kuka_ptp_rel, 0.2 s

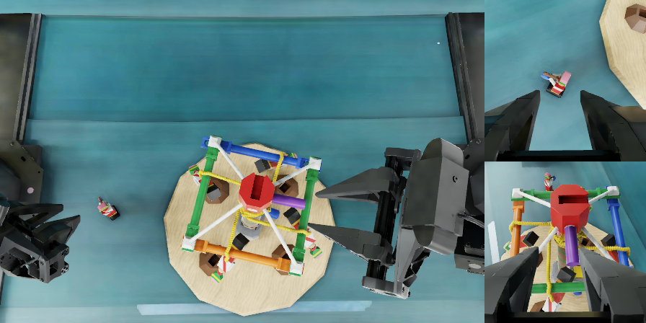R joints 31 -21 32 -57 46 75, -77 -84 287, 22 84 -50, 97 -26 -1, 33. L joints -62 -20 57 45 80 -148, -53 277 132, 57 -49 -66, -48 -85 22, 32. Camera -160 12 775, 28 -1 -96, 0 -100 1

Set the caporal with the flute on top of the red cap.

R: GRIP(33.8)
L: PTP_REL {A1 -7.18, A2 6.32, A3 3.91, A4 1.45, A5 -1.82, A6 -5.18}
L: GRIP(32.0)
